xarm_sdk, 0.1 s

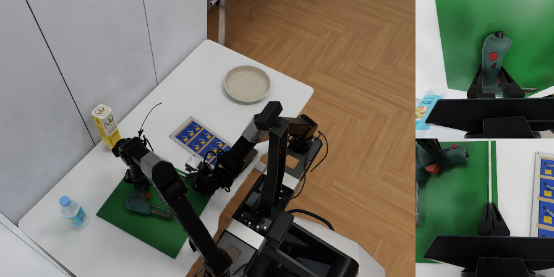R 265 115 23, 80 8 -60, 11 -99 0, 6. L 376 247 24, 0 7 -100, -90 -44 -3, 34. Camera -158 613 1237, 31 -46 -83, -83 -56 0
right.set_servo_cartesian([264.7, 114.8, 23.2, 179.6, -53.5, 6.4])
right.set_gripper_position(49)
left.set_servo_cartesian([376.4, 246.8, 24.2, -178.6, 3.5, -63.6])
left.set_gripper_position(295)

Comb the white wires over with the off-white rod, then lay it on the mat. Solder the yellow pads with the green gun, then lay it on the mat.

right.set_servo_cartesian([262.3, 115.6, 18.9, 179.0, -53.3, 6.9])
right.set_gripper_position(0)
left.set_servo_cartesian([374.0, 249.7, 19.7, -179.1, 4.2, -63.2])
left.set_gripper_position(0)
